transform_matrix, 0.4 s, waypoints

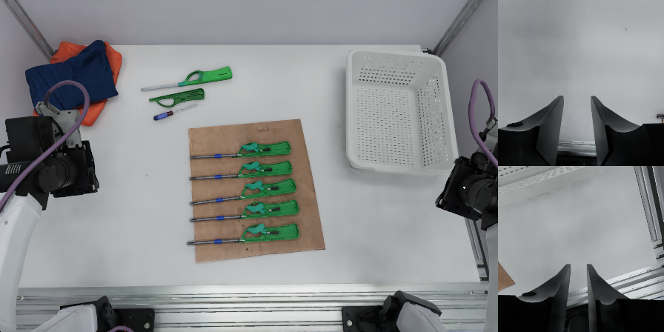R 226 -399 185, 45 -20 -87, -40 -92 0, 20. L 277 344 147, 48 3 -88, 10 -100 2, 26. Camera 10 10 870, 39 -2 -92, -1 -100 1
right matrix: 0.800 -0.396 0.451 0.226 -0.344 -0.918 -0.198 -0.399 0.492 0.003 -0.871 0.185; gripper: 0.020
left matrix: 0.874 0.097 0.477 0.277 0.093 -0.995 0.032 0.344 0.477 0.016 -0.879 0.147; gripper: 0.026

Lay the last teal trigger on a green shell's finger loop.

right matrix: 0.801 -0.396 0.450 0.226 -0.342 -0.918 -0.199 -0.400 0.492 0.005 -0.871 0.184; gripper: 0.018
left matrix: 0.870 0.114 0.479 0.278 0.105 -0.993 0.046 0.346 0.481 0.010 -0.877 0.151
